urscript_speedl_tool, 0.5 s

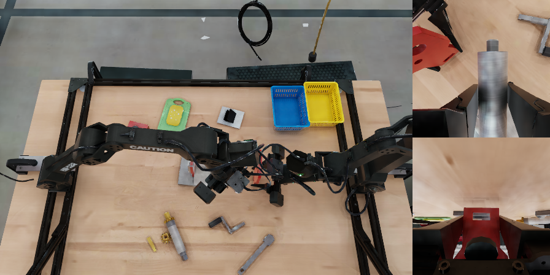R 143 996 313, -81 58 10, -11 0 -99, 50. L 58 903 273, 28 96 -5, -68 16 -72, 25. Camera 1028, -1 91 41, 100 1 0

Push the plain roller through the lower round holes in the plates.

speedl(in_tool([0.000, 0.000, 0.000, 0.00, 0.00, 0.00]), a=5) # right
rq_move(229) # right
speedl(in_tool([-0.097, -0.069, 0.025, -0.01, -0.14, -1.06]), a=5) # left
rq_move(255) # left
